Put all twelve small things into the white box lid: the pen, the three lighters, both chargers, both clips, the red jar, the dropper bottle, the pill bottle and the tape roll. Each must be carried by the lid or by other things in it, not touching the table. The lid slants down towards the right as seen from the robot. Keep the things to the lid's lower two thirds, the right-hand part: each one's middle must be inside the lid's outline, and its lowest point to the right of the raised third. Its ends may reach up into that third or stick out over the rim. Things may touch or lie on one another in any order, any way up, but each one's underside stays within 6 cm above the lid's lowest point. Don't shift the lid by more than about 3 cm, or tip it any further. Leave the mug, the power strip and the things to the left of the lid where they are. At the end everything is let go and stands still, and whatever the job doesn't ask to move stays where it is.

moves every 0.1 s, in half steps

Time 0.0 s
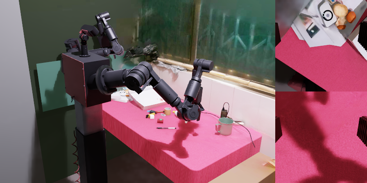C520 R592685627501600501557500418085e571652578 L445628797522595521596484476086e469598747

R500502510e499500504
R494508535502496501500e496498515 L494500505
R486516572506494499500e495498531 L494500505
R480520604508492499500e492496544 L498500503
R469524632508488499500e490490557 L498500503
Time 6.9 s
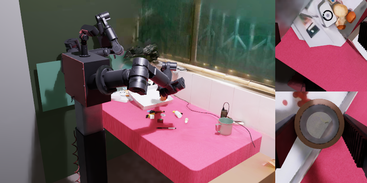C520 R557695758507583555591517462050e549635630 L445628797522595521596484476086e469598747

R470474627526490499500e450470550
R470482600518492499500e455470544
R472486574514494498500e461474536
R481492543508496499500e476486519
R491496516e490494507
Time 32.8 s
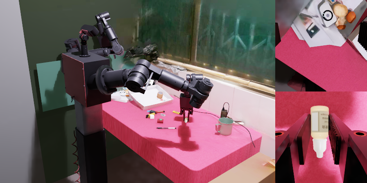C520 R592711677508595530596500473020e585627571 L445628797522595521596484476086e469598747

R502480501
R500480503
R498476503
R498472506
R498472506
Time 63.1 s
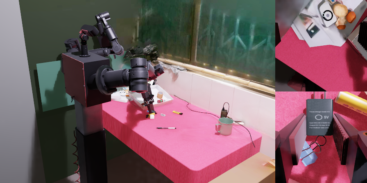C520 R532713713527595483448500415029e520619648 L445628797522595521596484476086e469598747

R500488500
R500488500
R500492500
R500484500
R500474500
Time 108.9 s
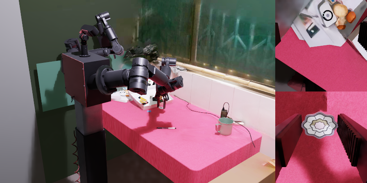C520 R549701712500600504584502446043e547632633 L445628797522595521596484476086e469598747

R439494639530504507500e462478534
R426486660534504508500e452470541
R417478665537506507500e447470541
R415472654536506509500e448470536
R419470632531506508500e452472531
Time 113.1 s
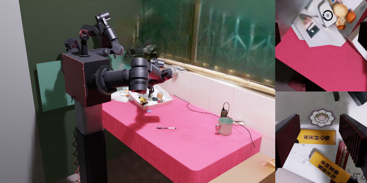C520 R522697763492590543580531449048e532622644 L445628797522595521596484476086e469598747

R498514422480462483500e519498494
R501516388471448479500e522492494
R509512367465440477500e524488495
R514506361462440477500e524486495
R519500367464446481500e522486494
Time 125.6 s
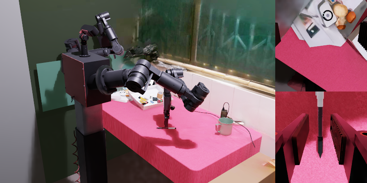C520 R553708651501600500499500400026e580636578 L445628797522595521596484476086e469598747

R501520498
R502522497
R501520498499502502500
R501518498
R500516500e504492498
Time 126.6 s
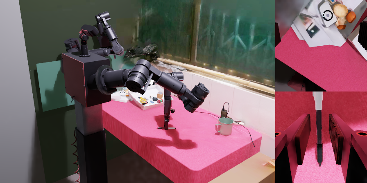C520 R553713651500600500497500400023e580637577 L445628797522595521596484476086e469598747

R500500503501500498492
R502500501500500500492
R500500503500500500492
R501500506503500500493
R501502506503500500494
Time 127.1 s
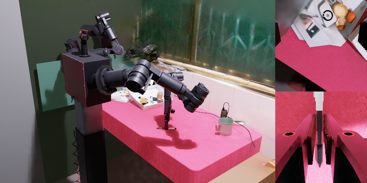C520 R553713650501600499498499400009e580637577 L445628797522595521596484476086e469598747

R499502504503500500495
R502500501500500500495
R500500503500500500495
R499494502500500500506
R500488500
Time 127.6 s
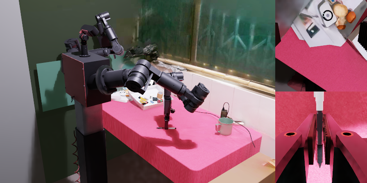C520 R553713651501600500498500400008e580637577 L445628797522595521596484476086e469598747

R500480500
R500474503
R500470503e514472508
R500470503e515470506
R503482502
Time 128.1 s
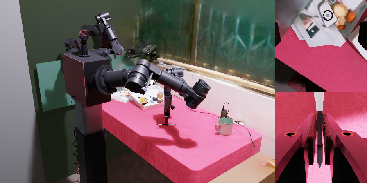C520 R553707651501600500498500400008e582632578 L445628797522595521596484476086e469598747

R500496500
hold
hold
R501500508e500500503
R503496530504498501500e498502513
R506494559509498504500e493506527
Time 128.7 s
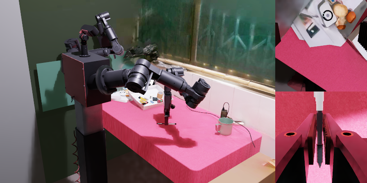C520 R553706653501600501498501400008e582632579 L445628797522595521596484476086e469598747

R509490589511496506500e488510543
R510486614514494505500e482508561
R508484630516492505500e477506570
R505480641518490506500e472504579
R499476652518486506500e464500588
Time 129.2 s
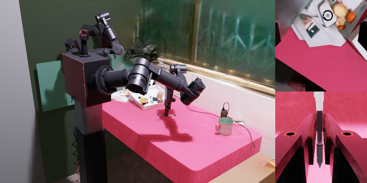C520 R556703686495599514508515401008e576633597 L445628797522595521596484476086e469598747

R494476652516484505500e458492596
R485478648514484505500e450486600
R476482639512482504500e444480598
R466486629510478503500e440474595
R457490615507476500500e435468591
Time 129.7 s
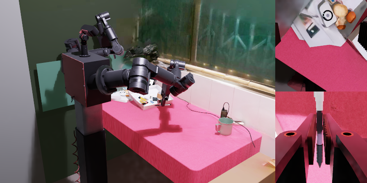C520 R552699719489597524525526407008e565630619 L445628797522595521596484476086e469598747

R448494601507476498500e432464584
R440500585505474496500e431462576
R436504569501474496500e427460571
R436508552499476494500e430460560
R439510539499476494500e437462548
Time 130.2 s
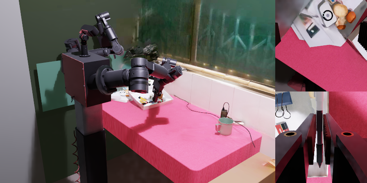C520 R538699739487596524547527416008e547620638 L445628797522595521596484476086e469598747

R443510527498478496500e443466540
R455510517496482495500e452472531
R466508509498486496500e464480521
R478504506498494499500e482490511
R492502501e492496504
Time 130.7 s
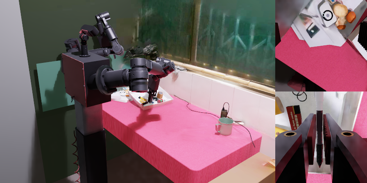C520 R528702743487597520560524424008e536614645 L445628797522595521596484476086e469598747

hold
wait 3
R500506500
R499512502
R498520503
R498526503
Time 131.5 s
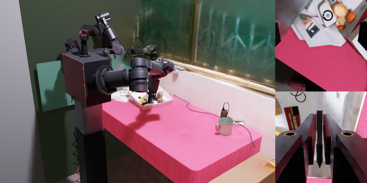C520 R528705744487597520560524424008e535614646 L445628797522595521596484476086e469598747

R499528502
R499528502
R497522500
R497516500
R499508502500500500514
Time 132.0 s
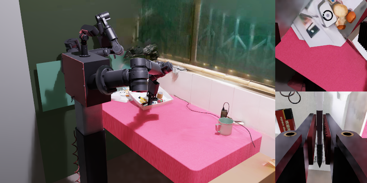C520 R527710744487597520560524424009e533614647 L445628797522595521596484476086e469598747

R500502500500500500511
R500500500500500500509
hold
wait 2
R501488498
R504478495
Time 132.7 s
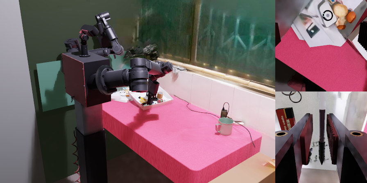C520 R527708745487597520560524424017e533614647 L445628797522595521596484476086e469598747

R504474495
R504474495
R506474495
R506472495
R505472494
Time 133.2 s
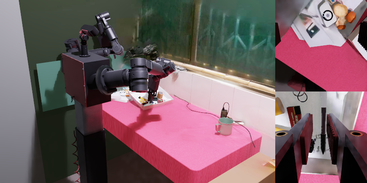C520 R528701743487597521560524424017e537615645 L445628797522595521596484476086e469598747

R505472494501498498540
R506472495501498498540
R506472495500500500540
R505472496500500500539
R504482498500500500528
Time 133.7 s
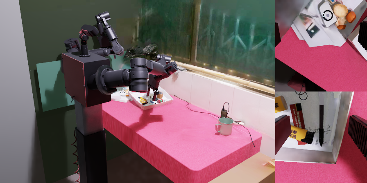C520 R529695741487597520561524424068e540614644 L445628797522595521596484476086e469598747

R502482497500500500516
R504476495500500500505
R504472495
R504472495
R504484498
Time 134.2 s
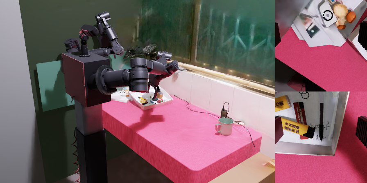C520 R530689740487597520561524425083e542613643 L445628797522595521596484476086e469598747

R503494500
hold
hold
hold
hold
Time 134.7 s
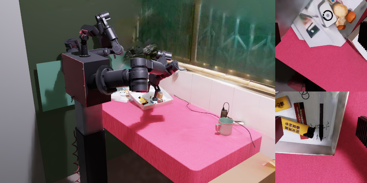C520 R530689740487597520561524425083e542613643 L445628797522595521596484476086e469598747

hold
hold
hold
hold
hold
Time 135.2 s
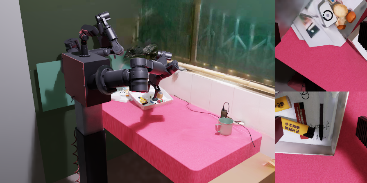C520 R530689740487597520561524425083e542613643 L445628797522595521596484476086e469598747

hold
hold
hold
hold
hold
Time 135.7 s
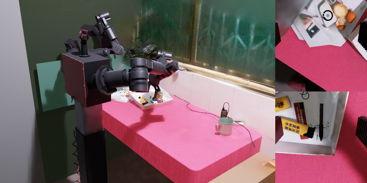C520 R530689740487597520561524425083e542613643 L445628797522595521596484476086e469598747

done
